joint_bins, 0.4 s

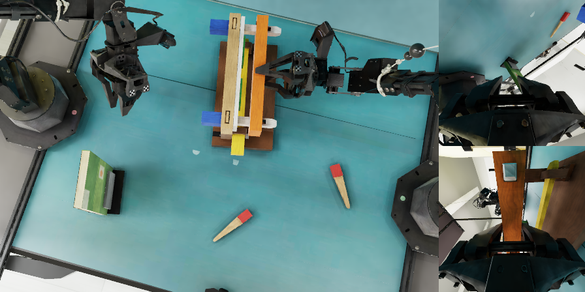R joints -38 26 38 128 73 -68, 160 -10 135, -18 98 0, -1 0 -100, 44. L joints 39 -12 46 -35 80 -1, 19 251 138, -64 -12 -76, -41 -78 47, 38. Camera -206 -21 979, 23 6 -97, 26 -97 0

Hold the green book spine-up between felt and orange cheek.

128 128 128 128 128 128 0 133 145 144 109 136 108 150
